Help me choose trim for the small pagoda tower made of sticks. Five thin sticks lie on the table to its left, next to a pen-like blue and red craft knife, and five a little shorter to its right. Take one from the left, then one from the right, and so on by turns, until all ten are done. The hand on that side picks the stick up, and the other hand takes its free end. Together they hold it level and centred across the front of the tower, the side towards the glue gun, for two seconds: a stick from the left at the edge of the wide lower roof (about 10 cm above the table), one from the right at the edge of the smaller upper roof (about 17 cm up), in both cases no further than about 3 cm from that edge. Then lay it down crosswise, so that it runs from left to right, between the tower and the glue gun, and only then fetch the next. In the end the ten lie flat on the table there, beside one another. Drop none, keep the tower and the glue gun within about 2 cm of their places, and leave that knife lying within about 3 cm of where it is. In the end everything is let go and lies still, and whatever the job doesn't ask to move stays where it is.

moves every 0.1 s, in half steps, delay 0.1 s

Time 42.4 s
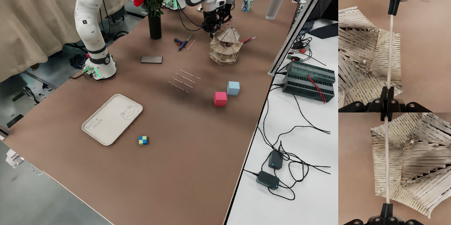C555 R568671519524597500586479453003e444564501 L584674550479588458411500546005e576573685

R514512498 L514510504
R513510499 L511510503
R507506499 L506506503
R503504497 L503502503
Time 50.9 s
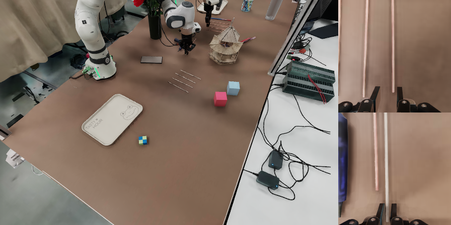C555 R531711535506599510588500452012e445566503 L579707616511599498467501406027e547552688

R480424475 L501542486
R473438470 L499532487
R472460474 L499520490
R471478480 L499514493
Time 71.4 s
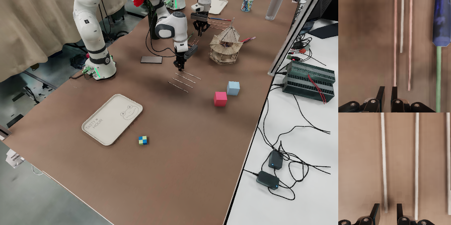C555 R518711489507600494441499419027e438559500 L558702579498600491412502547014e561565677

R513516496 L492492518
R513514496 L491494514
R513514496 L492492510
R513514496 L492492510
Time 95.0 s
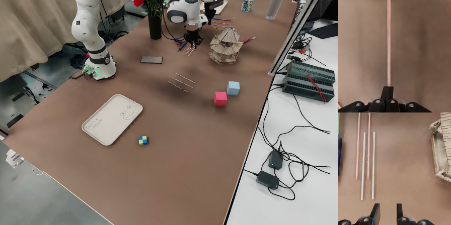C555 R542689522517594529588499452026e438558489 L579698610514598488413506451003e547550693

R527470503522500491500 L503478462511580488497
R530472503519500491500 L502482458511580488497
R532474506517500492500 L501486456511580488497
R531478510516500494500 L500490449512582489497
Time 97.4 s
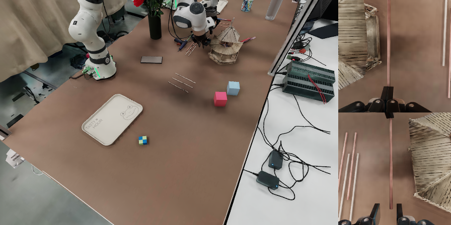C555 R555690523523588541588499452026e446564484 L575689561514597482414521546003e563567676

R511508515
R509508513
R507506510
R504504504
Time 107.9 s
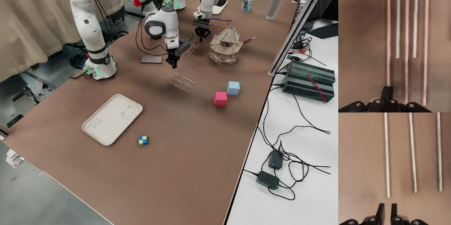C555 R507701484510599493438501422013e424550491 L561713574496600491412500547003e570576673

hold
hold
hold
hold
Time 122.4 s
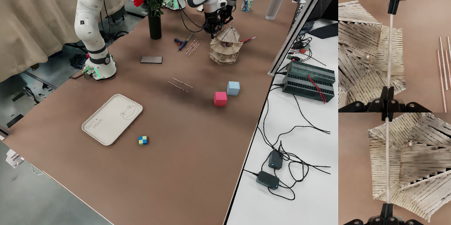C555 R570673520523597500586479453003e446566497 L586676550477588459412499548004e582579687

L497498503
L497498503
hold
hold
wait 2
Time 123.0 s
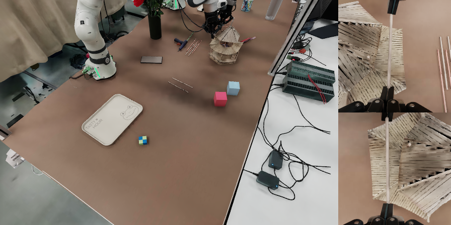C555 R570672520523597500586479453003e446565497 L586675550478589459412500548004e582579687

hold
hold
hold
hold
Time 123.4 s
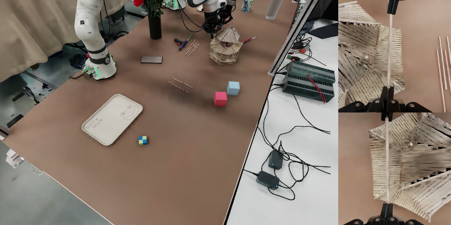C555 R570673520523597500586480453003e446565497 L585676550478589460412500548004e582579687

hold
L503500500500498500514
L503500500500498500509
L503500500500498500508
R503498506 L502498496
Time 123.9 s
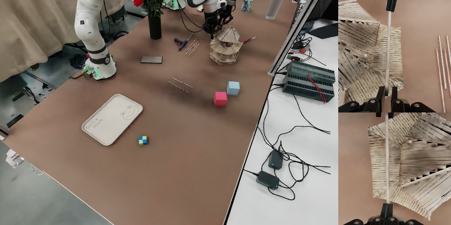C555 R569673518523597499585480452003e446565497 L586676551478589460412499548013e582579688

R502498511 L498496491
R502498511 L496496490
R502500511 L496496490
R502500509 L498498491
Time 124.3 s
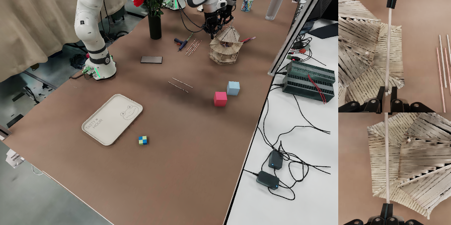C555 R569672519523597499586479453003e446565497 L586676551478589460412499547013e582578688

R503500506 L498498491
R503500503 L499498493
L502498493
L509496516
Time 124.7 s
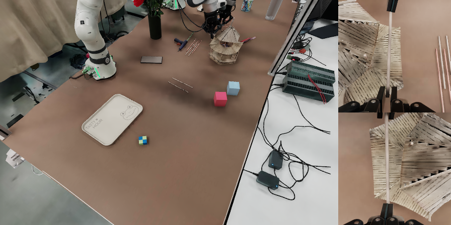C555 R569672520523597500586480453003e446565497 L585676551478589460412499547013e582578688

L516496539
L518498586501488501500
L516502628504476502500
R485508508 L509510651511456503500
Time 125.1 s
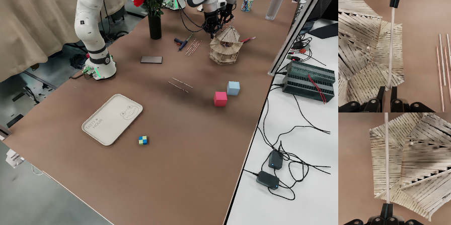C555 R569672520523597500586480453003e446565497 L587675555479589459410499544013e581576691

R467516514 L500516659517442504500
R429546526503500506497 L492518650521432503500
R399568532506500513497 L487518638523428501500
R381592532510502520497 L488518630524426500500
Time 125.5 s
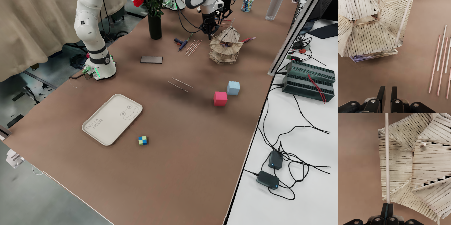C555 R563678523521598501587482454003e445564498 L589678576487591460401491512013e572564702

R377608530514502525497 L489516623524426500500
R390618524516504523497 L492516620524426500500
R407626519514502522497 L494516616523424498500
R437616511512500513497 L495520614523424498500
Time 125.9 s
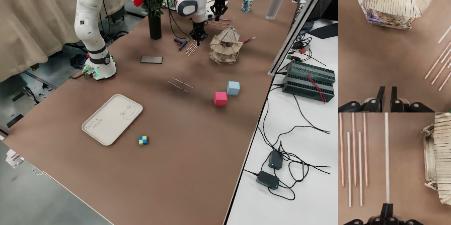C555 R547692528510599505588494452003e445564498 L587680589495594466403487478013e559554702

R461606508508500506497 L494522613523426498500
R481584506 L491522613523426498500
R491564505 L491524613523426498500
R500544506 L491528618523426498500
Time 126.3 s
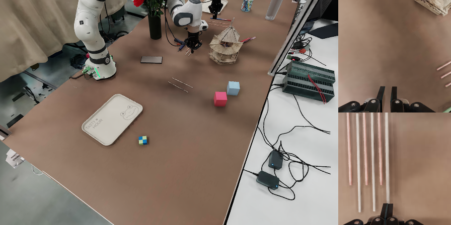C555 R540707529505600508588499452003e448568498 L585683603504597476420489441013e542547700

R503532503 L489534623524428500500
R504522502 L484544638525430501500
R504516502 L479552648524432503500
R506514500 L478558640518452502500
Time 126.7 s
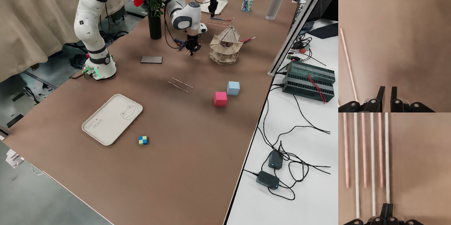C555 R539711529505600508588499452003e450570498 L584689622509599490452495412013e528545697

R506514500 L481560628514474501500
R506514500 L486554596507490499500
R504512502 L488550567
R506512503 L489542539
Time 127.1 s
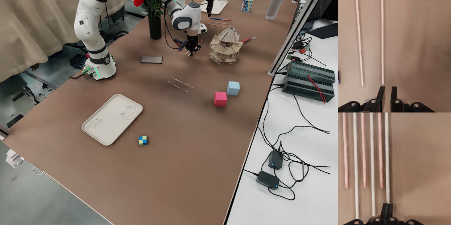C555 R539712529506600508588499452003e451570498 L582696638510599497464501407013e524545696

R506510503 L486538518
R506510500 L483528499497504506500
R506506500 L481520488494502508500
R506502500 L480514483494504508500
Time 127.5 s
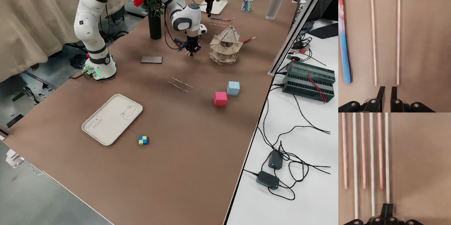C555 R540713529506599510588500452003e451571498 L583700643512599499464503407013e528545697

R504502502 L481508482494504505500
L483506481494504505500
L484504482496506504500
L488504487496504504500
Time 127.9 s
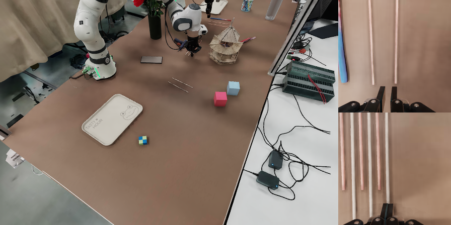C555 R540713529506599510588500452003e452571498 L582701642511599498464502407013e531545698

L492504491
L496502496
hold
hold
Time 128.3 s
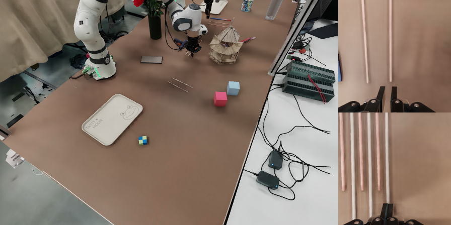C555 R540713529506599510588500452003e452572498 L580701641509600496463500407013e533545699

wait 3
L504498502
L504498502
hold
hold
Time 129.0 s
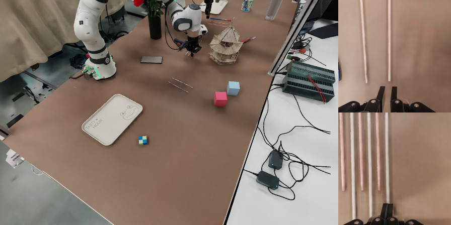C555 R540713529506599510588500452003e452572498 L580701640509600496463499407013e533545699

hold
hold
R497498500499500501514 L511514498501500499514
R499498499499500501510 L522528494501500499514
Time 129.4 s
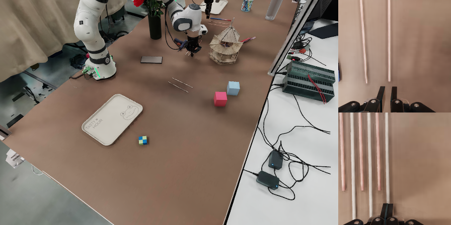C555 R540713529506599510588500452003e452571498 L581701641509599496462500408016e535545700

R497478497499500501510 L526546490501498501511e643534533
R497458497499500501507 L521566487500496506500e663548526
R493436490 L508576490501494510500e652552514
R488418481 L496578496502494514500
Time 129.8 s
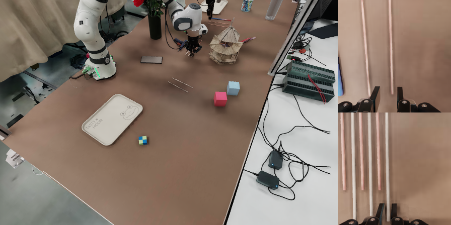C555 R541711529505599510588500452013e450570498 L586704639514599495460501408027e545548702

R484424477 L492564497502494511500
R479438473 L492550500504496507500
R477462478 L493538501504496504500
R477480483 L494530503504496502500
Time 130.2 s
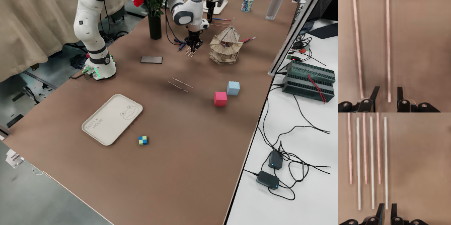C555 R541702528506599510588500452013e447566496 L586710638510599495461499408027e556552703

R481490488 L493524504
R483492491 L494524505
R486490491 L494522508
R489490491 L494522508
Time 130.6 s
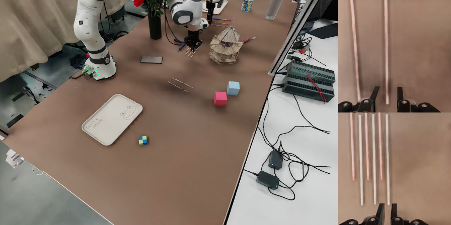C555 R540702527505599509588500452013e446565496 L586711638511599495462499408027e557553702

R490490492 L494522508
R492490494 L494522508
R494494497 L494520505
R497498500 L494514503
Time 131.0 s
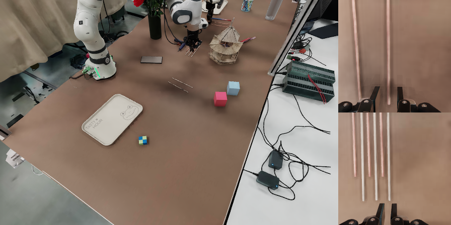C555 R538701526505599509588500452013e445564496 L586713639510599496463500407027e558553702

L497508500
hold
hold
L501496501
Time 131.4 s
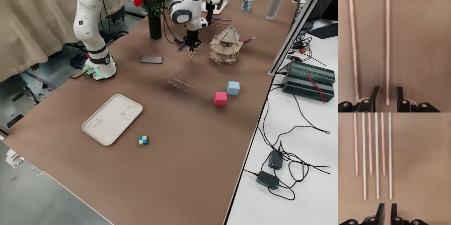C555 R538700526505599509588500452013e444564495 L585714639509600497463500407027e560554702

hold
hold
hold
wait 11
L496500501
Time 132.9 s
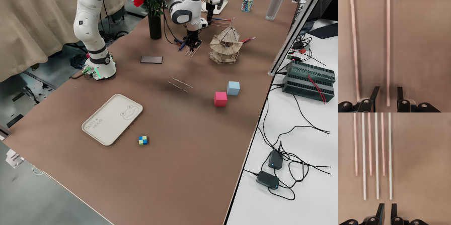C555 R538701526505599509588500452013e445564495 L586713639510599497463501407027e560554702

hold
hold
hold
hold
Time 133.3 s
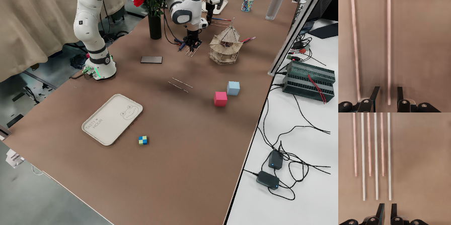C555 R538701526505599509588500452013e445564495 L585713639510599497463501407027e560554702

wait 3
R499496499501500499513 L500500500499500501473
R497492497501500499513 L500500500499500501473
R497488494504500499511 L500500500499500501476
R498482491506500497500 L500500500499500501486
